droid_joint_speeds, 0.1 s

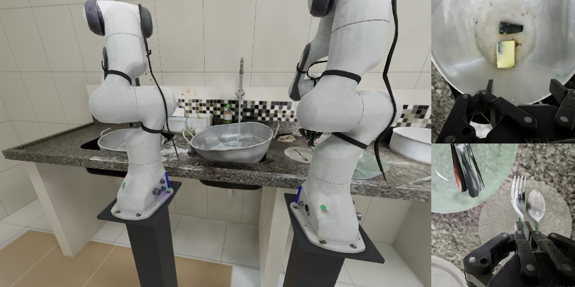R joints 13 9 -22 -139 -2 136 -19, 427 -382 270, -21 -6 -98, -21 98 -1, 9. L joints 36 21 1 -116 -4 139 140, 496 658 304, 5 -1 -100, 98 -20 5, 88. Camera -538 -53 628, 91 17 -37, 18 -98 0

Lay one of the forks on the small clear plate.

[-0.03, 0.15, 0.04, 0.00, 0.07, 0.14, -0.05, 1.00, 0.00, 0.00, 0.00, 0.00, 0.00, 0.00, 0.00, 0.00]
